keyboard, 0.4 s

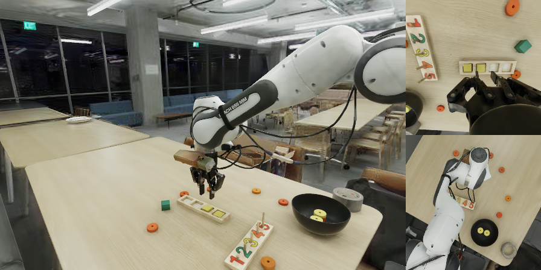R 7 411 727, -1 100 1, -77 -2 63, 38. Camera 485, 0 26 97, 100 2 0

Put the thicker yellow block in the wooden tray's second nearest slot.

> r23 z21
